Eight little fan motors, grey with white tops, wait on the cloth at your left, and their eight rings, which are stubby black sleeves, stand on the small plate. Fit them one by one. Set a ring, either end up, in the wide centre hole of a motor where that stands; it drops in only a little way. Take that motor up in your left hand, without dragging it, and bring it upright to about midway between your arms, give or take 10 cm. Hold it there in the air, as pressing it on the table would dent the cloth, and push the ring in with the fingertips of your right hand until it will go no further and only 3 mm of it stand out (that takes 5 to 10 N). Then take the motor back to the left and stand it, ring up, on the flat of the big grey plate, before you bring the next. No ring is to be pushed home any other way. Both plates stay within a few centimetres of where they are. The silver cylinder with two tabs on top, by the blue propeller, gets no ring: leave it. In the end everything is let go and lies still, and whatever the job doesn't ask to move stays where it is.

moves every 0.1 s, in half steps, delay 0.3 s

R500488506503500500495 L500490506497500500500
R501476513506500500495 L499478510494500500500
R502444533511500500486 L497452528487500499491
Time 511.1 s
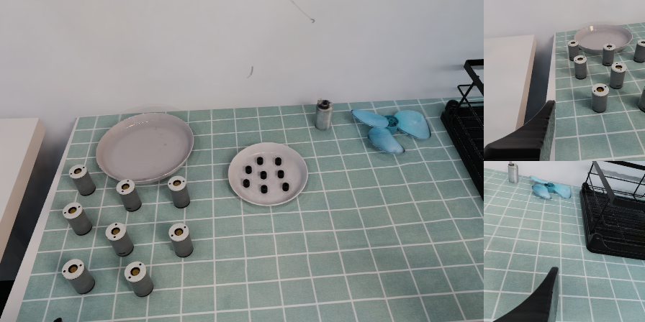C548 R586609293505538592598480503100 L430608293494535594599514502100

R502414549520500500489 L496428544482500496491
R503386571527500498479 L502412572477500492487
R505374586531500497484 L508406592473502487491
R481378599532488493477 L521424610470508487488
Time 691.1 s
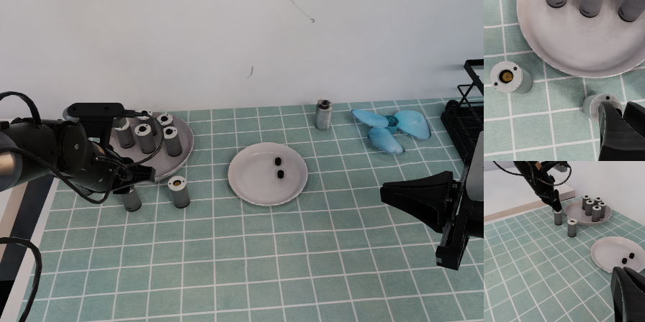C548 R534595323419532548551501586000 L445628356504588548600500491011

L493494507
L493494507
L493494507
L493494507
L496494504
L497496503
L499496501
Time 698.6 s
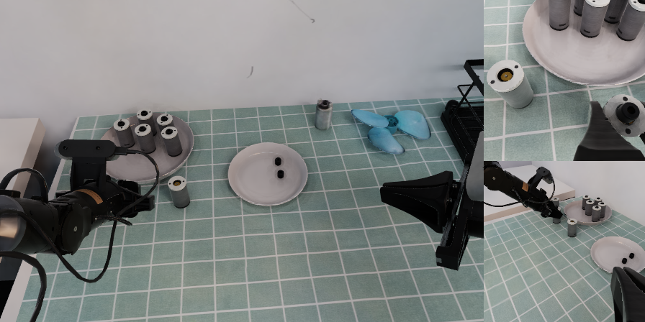C548 R534595323419532548551501586000 L443631357507566574600500490030

R489502500500496500500 L593440463507526499490
R477502503500492500500 L617456453507534499490
R449504512501482501500 L637472441507540499490
R425506519500474500500 L641482434507542499490
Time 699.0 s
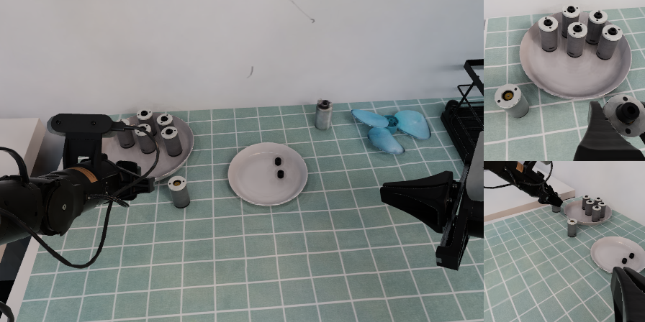C548 R534595323419532548551501586000 L451618355512565575599500484030

R397508525501466501500 L644486431507544499490
R380508528501462501500 L645482433508546497490
R377514525500464500500 L638480440510542496490
R381516521499466501500 L631482444508538494490
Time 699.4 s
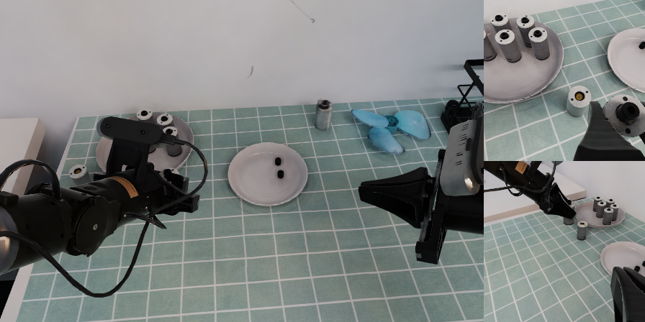C548 R525596325413532538541501591000 L473617344529565570592500462030

R401518512499474501500 L607486454508532494490
R418520509499480501500 L590488465508526494490
R443516503499486501500 L562490480507516496490
R462514502499492499500 L545488488507512496490
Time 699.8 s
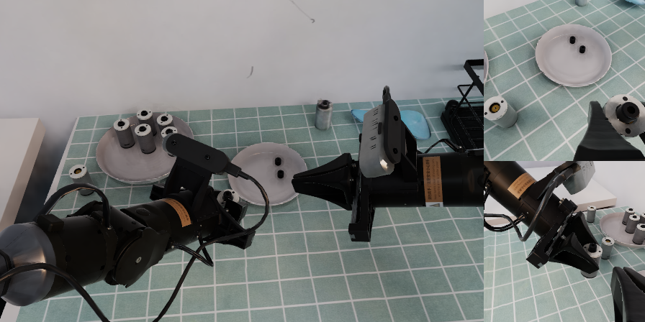C548 R508598329408532523525500597000 L492617335543563564583500444030

R479508499 L525486497507506496490
R487506499 L516484501506502494490
R492506500 L511484503506502494490
R493506501 L511484503504502496490
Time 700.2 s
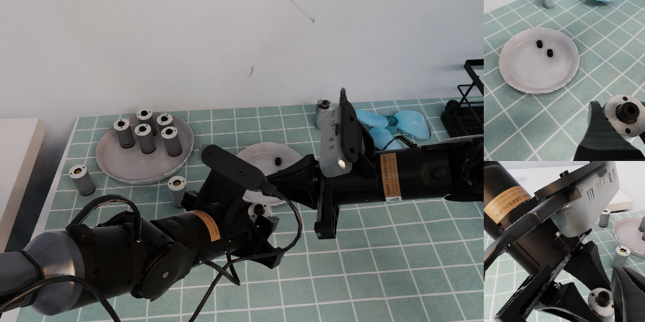C548 R499600330407532517518501598000 L501618331549563560577500436030

R493504501 L511484503504502496490
R493506501 L510484504504502496490
R494504500 L509486503504502496490
R496504499 L509488503
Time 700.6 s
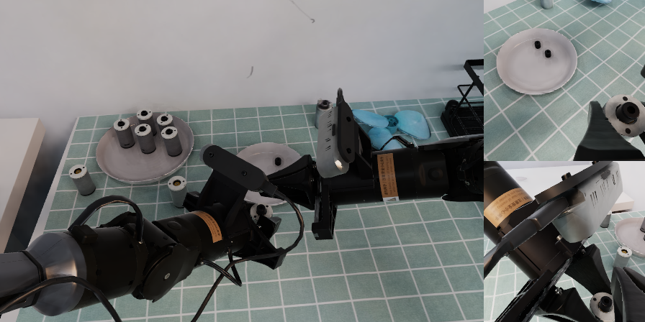C548 R499600330407532516518501598000 L501617331550563560577500436030

R497504500 L509488503
R497504500 L507488501
R497504500 L507486501506500497490
R497504500 L507486504506502497490
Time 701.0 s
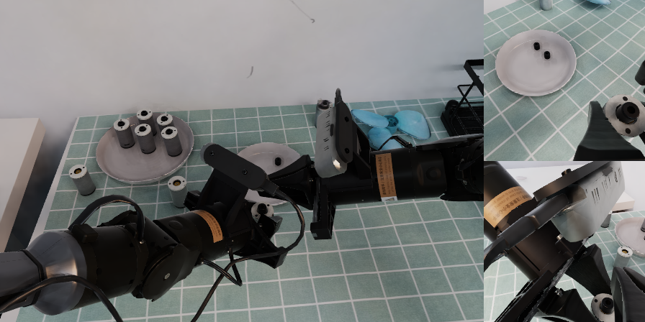C548 R499600330407532516518501598000 L501617331550562560577499436030

R497504500 L509486503506502497490
R497502500 L507486501
L509486503504502496490
L507488501
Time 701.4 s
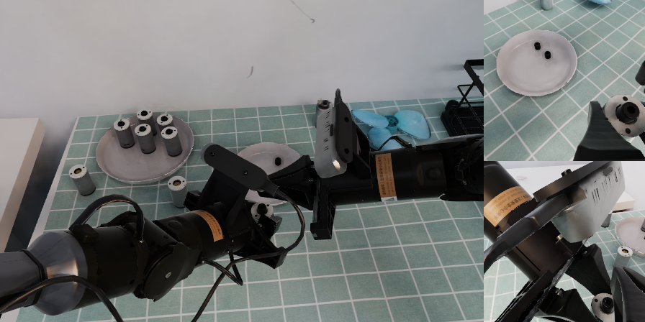C548 R499601330407532516517501598000 L501617331550562560577500436030

L506486503504500496490
L507486504506500497490
L506486503506502497490
L507486501506502497490
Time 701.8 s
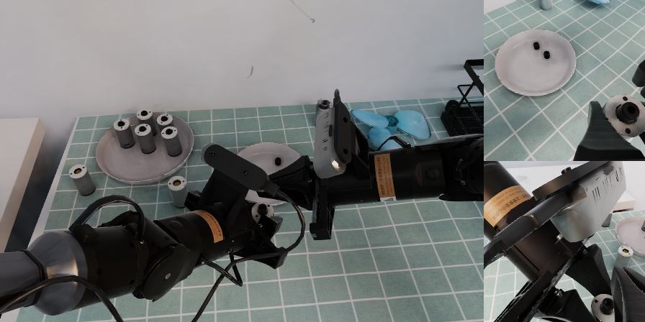C548 R498601330407532516517501599000 L502617331550562560577499436030

L509486503504500496490
L509486503504502496490
L507486501504502496490
R497514497499498501500 L507486501
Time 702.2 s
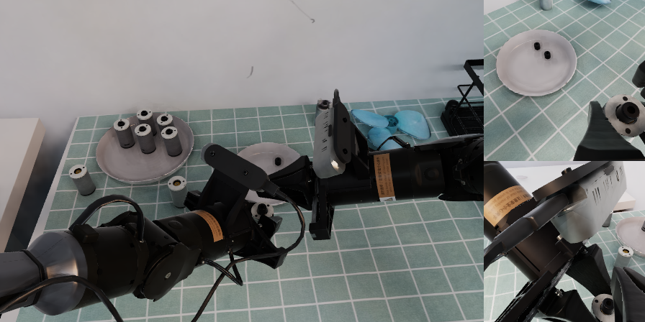C548 R498601330407533516517501599000 L501617331550562560577500436030

R496526496 L507488504
R496528496 L506486503
R497524494 L506486503506500497490
R501524493 L509480506507500496490
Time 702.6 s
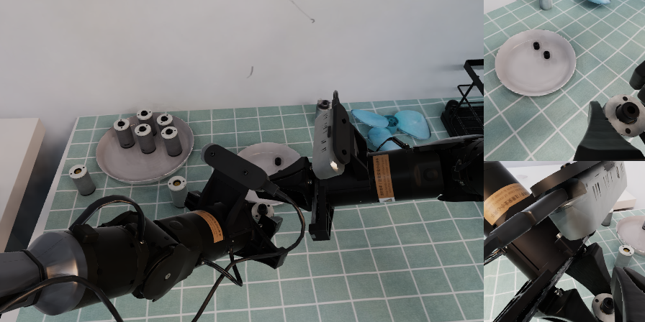C548 R498603330407533515517502599000 L502617331550562560577499436030

R503526491500498500500 L510474507508502494490
R506534491497498497500 L514466508511502491490
R506542491497500494500 L517458511511500489490
R510554490494500492500 L520446517515502487490
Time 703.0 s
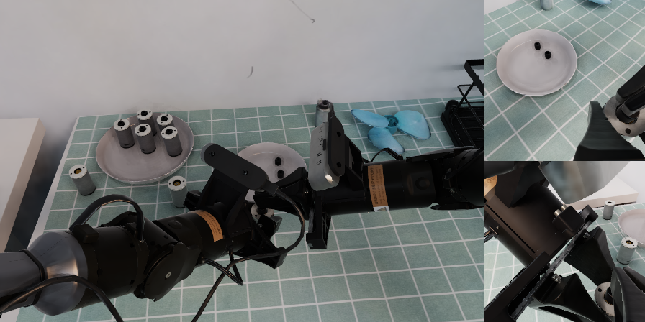C548 R498608330407534515517501599000 L501617331550563560577500436030

R513568487493502490500 L523436520518502484490
R515572487491502486500 L524426521523502483490
R515572487491502486500 L526418525524502481490
R515566487491500486500 L526418525525502480490
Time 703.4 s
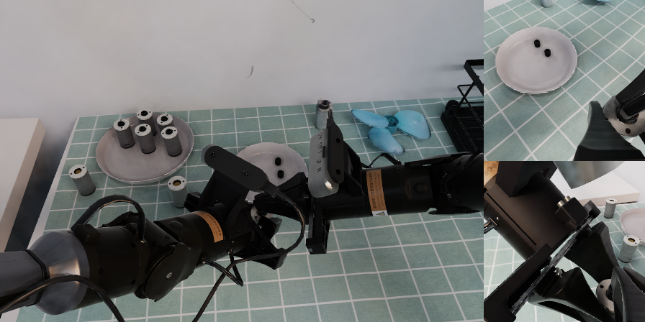C548 R498609330407534515516501599000 L501618331550563560577499436030

R515564487490500485500 L524418524525500480490
R508532491494502492500 L520438517518500484490
R504500496496502499500 L514458511513502490490
R501486496499500501500 L510468507508502491490
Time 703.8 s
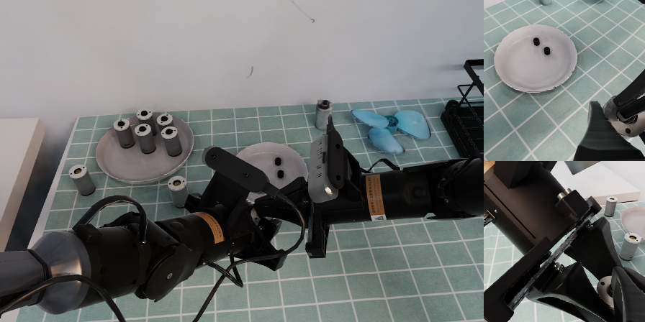C548 R498611330407533515516501599000 L501619331549564559577500436030

R500474497500500503500 L509478503506500494490
R503456500 L507476504508500494490
R504438501 L507476504508502494490
R530434513503508503500 L510476504508502494490
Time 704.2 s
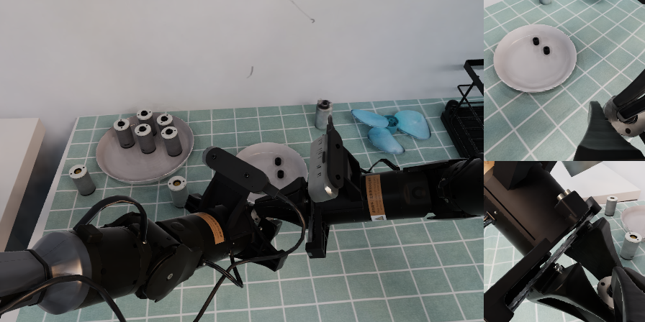C548 R498610329407533515516502599000 L501619331549564559577499436030

R557440522503514503500 L509478503506500494490
R552460521501514501500 L507478504506500494490
R534480511500508500500 L509478503506500494490
R514492500 L509478503506502494490
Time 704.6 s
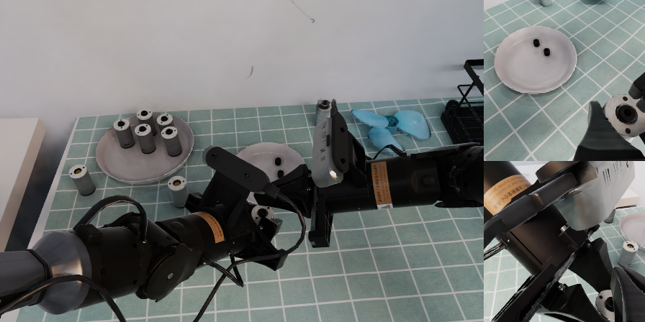C548 R499603330407532516517502598000 L501619331549563559577500436030

R508496497 L509478503506502494490
R510494499 L509478503506502494490
R508494500 L507478504507502496490
R508494500 L507478504507500496490
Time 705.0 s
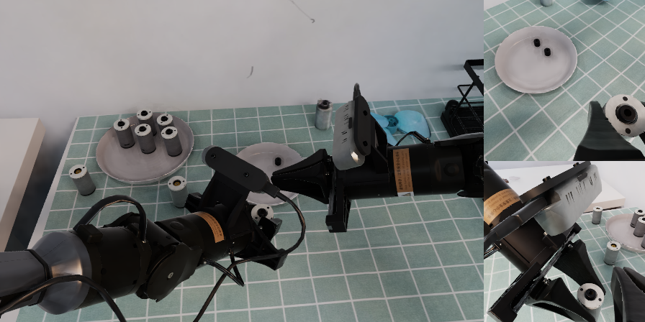C548 R504600332407533520521501598000 L501619331550563559577499436030

R507494499 L506478503507500496490
R507494499 L507478504507502496490
R507494499 L509478503506502494490
R507494499 L509478503506502494490
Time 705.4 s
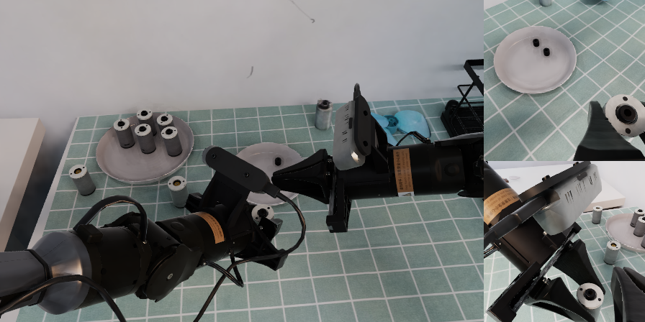C548 R504600332408533520521501598000 L501619331549563560577500436030

R507494499 L507478504507502496490
R507494499 L507478504507500496490
R504494499 L506478503507500496490
R503496500 L507478504507500496490
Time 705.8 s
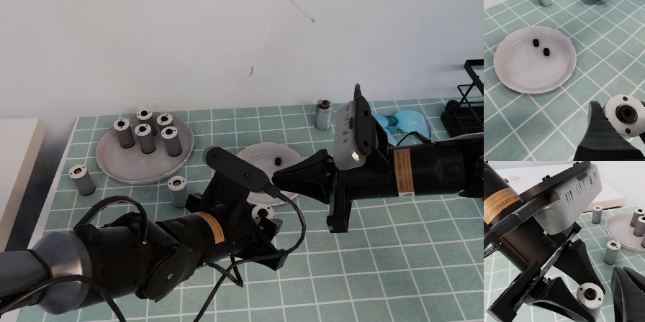C548 R504600332408533520521501598000 L502619331550563559577499436030

L509478503506502494490
L509478503506502494490
L509478503506502494490
L509478503507502496490
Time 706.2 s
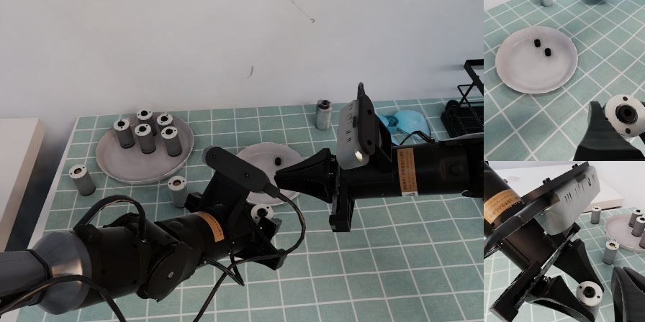C548 R505599332408532520522501598000 L501619331549563560577500436030

L507478504506500494490
L507478504507500496490
R510498496500502500500 L496478513506498494490
R520496491500506500500 L486476520507494496490
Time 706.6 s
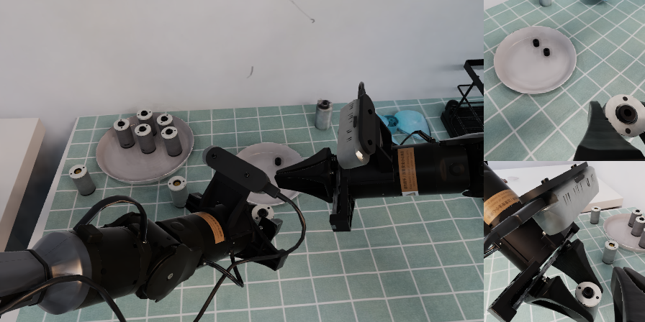C548 R505599332408532521522501598000 L501619331550563559577500436030

R547494484500512500500 L461474543506484494490
R568492480501518501500 L435474563506476497490
R592488475501528501500 L407472585504468496490
R604484471503532503500 L390474597503462497490
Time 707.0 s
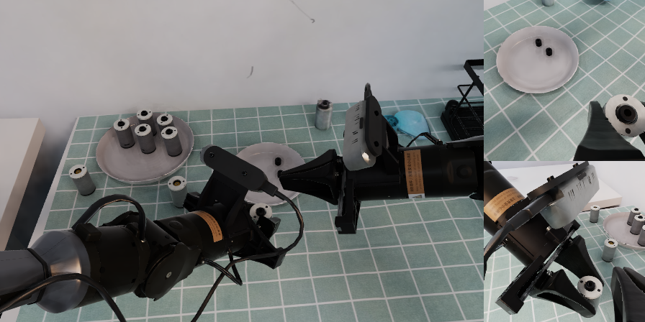C548 R508599330408533522524502597000 L499619333548563561579500438030

R600484472503534503500 L380478604501460499490
R593486477503532500500 L379482605500462500490
R568488483503524500500 L378484604500462500490
R549492490501518501500 L376484603500464500490
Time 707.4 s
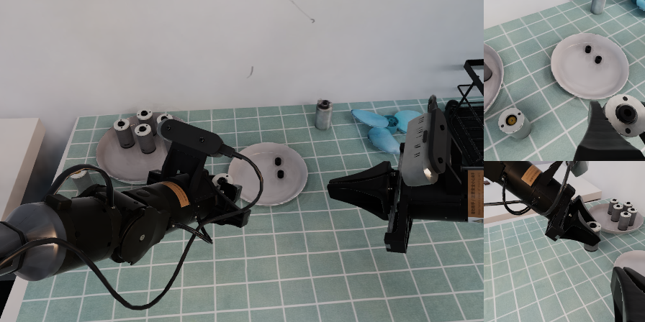C548 R522597326412533535538502592000 L485616346537562569588500453030

R527498496500510500500 L378484601500466500490
R511502500 L378486601500468500490
L380494596500470500490
L382502588500472500490
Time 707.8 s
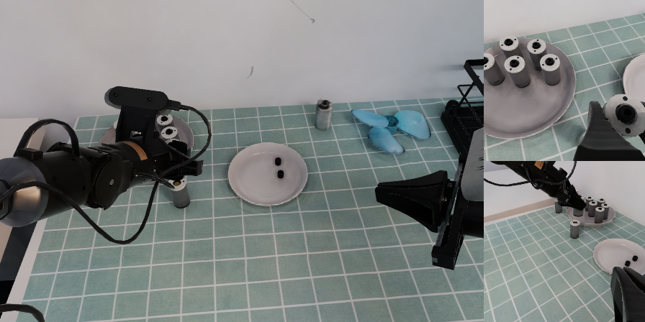C548 R534595323418532547550501587000 L465615363520564574597500474030

L399518571501476499490
L411530559503480500490
L437546541503486500490
L455554534506490500490
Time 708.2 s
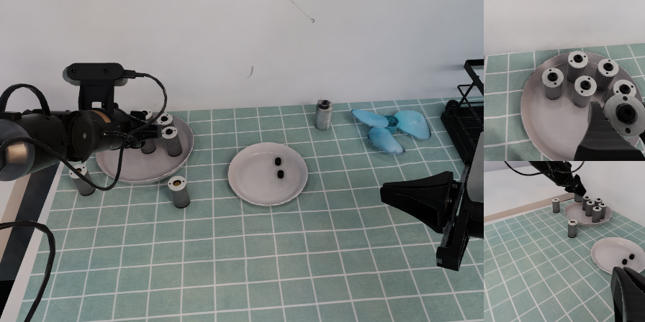C548 R534595323418532548551500586000 L443617380505565576600500493030

L473550527508494500490
L486542523508498500490
L492524517508498500490
L494510514508500500490
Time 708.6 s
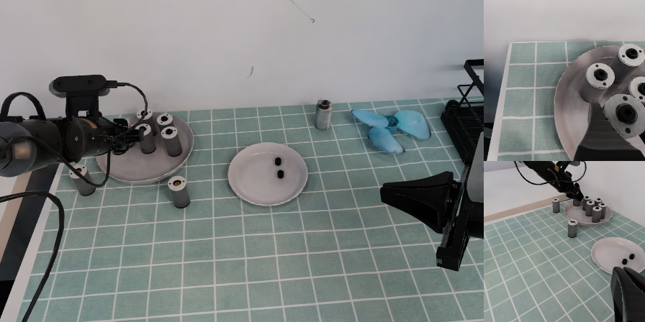C548 R534595323418532548551501586000 L434630384500567574600500499030

L496502510508500500490
L497498509508500500490
L499498507506500500490
L500500503
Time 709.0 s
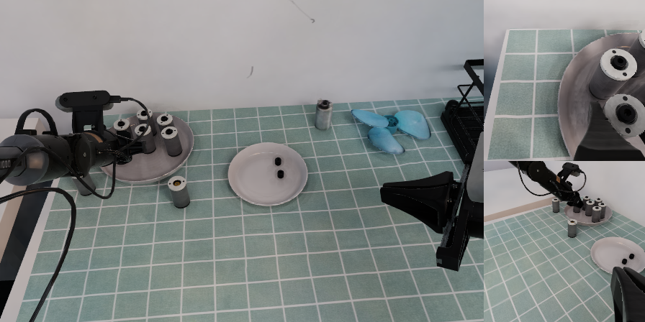C548 R534595323418532548551500586000 L434635386500566575600500500030

L501500501
L501502501
hold
hold
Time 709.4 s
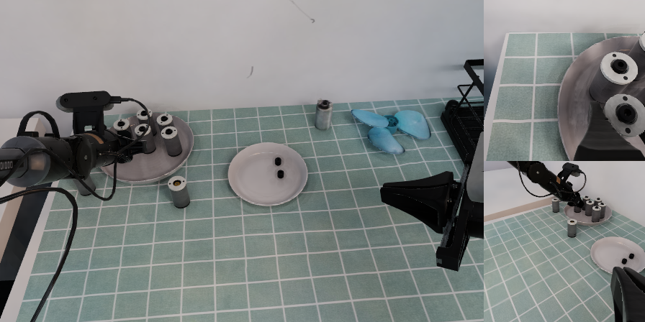C548 R534595323418532548551500586000 L434635386500565576600500500030

hold
hold
hold
hold
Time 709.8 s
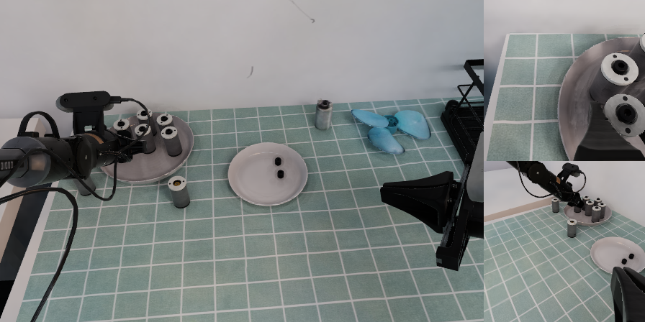C548 R534595323418532548551500586000 L434635387500565576600500500030

hold
hold
L500502497500500500514
L501502499500500500509
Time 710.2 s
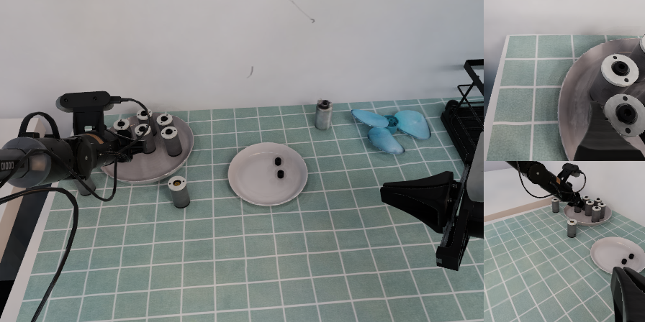C548 R534595323418532548551501586000 L434635387500564577600500500030

L501502499500500500506
hold
hold
hold
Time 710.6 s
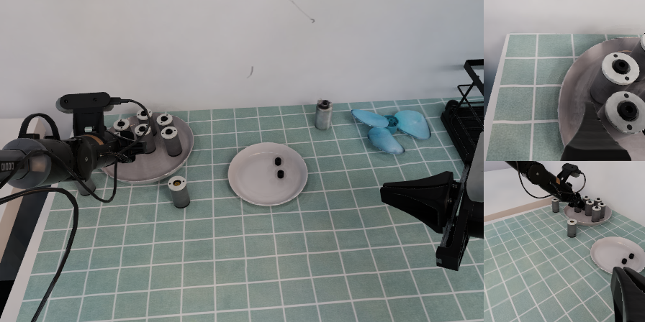C548 R534595323418532548551501586000 L434635387500564577600500501039

L500490494
L500480489
L498456476
L500428466
L512414459499504501500
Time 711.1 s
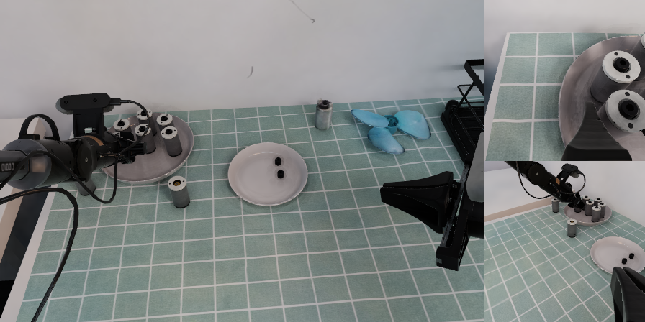C548 R534595323418532548551501586000 L433636386500565576600500501039

L527412453496506501500
L561434459489514500500
L593452465483522500500
L629478478477530503500
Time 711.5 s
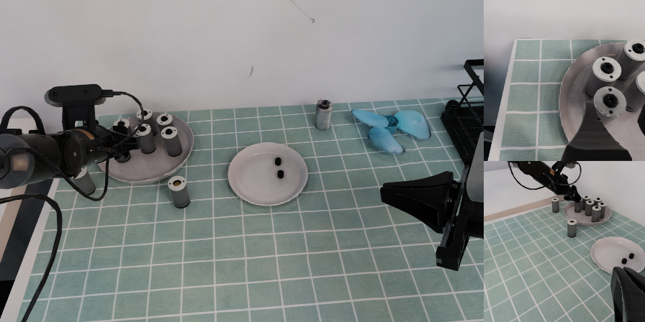C548 R534595323418532548551501586000 L434626381500564577600499500039

L650486488476534504500
L661490493475534506500
L663502492472534509500
L657510489470534510504
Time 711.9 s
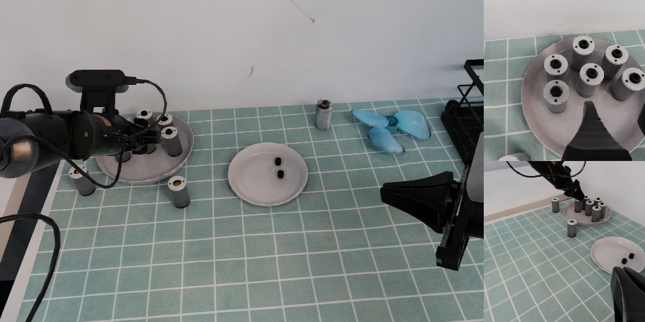C548 R534595323418532548551501586000 L453619377511572569599499486039

L653512488472532511500
L641522485476530510500
L633530482482528510500
L613544479487526507500
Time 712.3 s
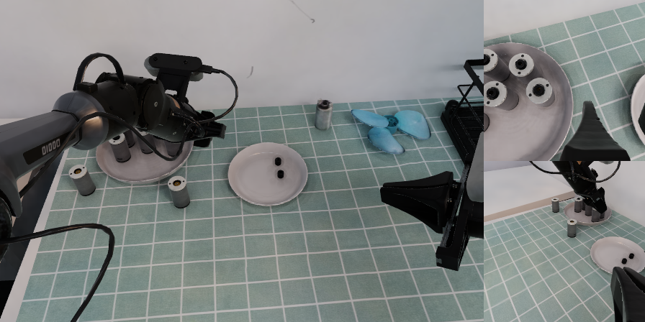C548 R534595323418532548551501586000 L480620376520581555594499467042

L597552478494522506500
L572550481497518503500
L558544487499512501500
L540524497503508500500
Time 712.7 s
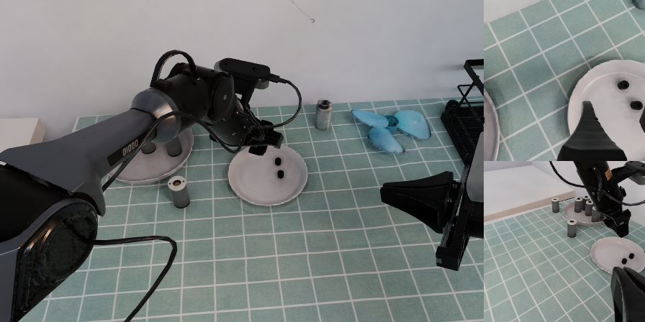C548 R534595323418532548551501586000 L498627374524586545589499455042

L527510501504504499500
L516498504
L510492504
L506492503
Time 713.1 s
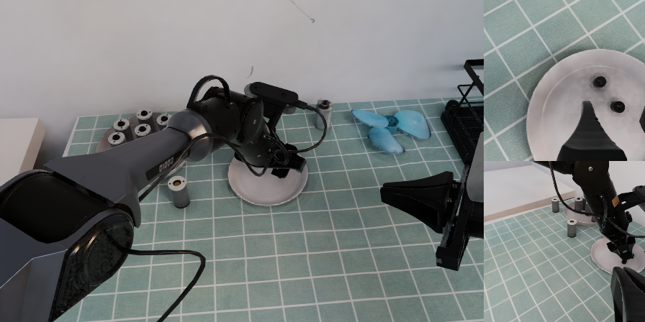C548 R534595323418532548551501586000 L506635371526587541586499448042

L506492503
L506492503
L504492501
L504492501
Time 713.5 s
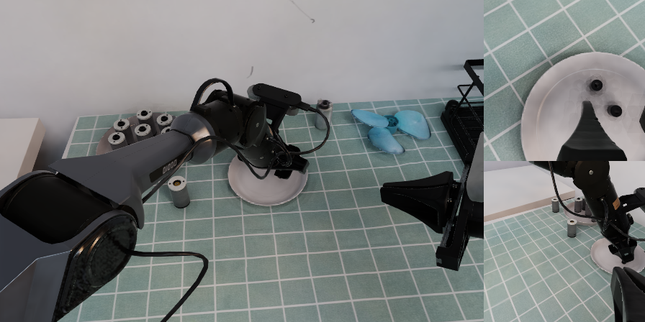C548 R534595323418532548551501586000 L508636371526587542585499448042

L504492501
L504492501
L504492501
L504492501
L503492503
L503492503
L503492503
L504498501
L507506499500502500500
L508510497501502501493
L508514497501502501493
L506514497501502501491
L503516497500502500494
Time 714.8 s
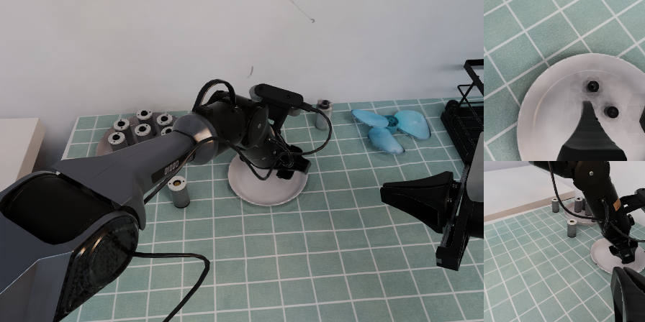C548 R534595323418532548551501586000 L508636371527587542585499448041

L500516497499500501493
L499514499499500501495
L497512497499500501493
L499510499499500501495
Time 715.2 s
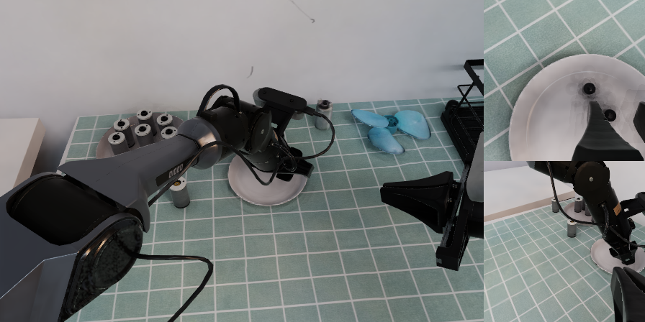C548 R534595323418532548551501586000 L510638371527586543585499447030

L499508499
L499508499
L499504499
hold
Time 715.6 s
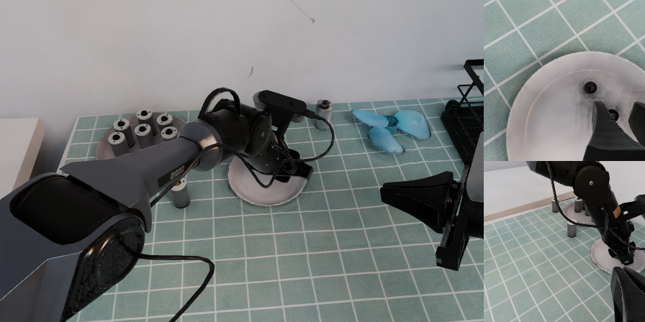C548 R534595323418532548551501586000 L510639371527586542585499447022

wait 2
L499508499
L499514499
L499514499
L497510497
L497506497499500501485
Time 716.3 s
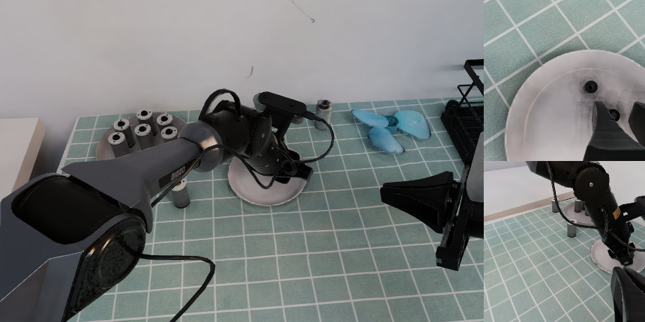C548 R534595323418532548551501586000 L510640371527586542585499447022

L499504499499500501485
L499502499499500501493
hold
hold
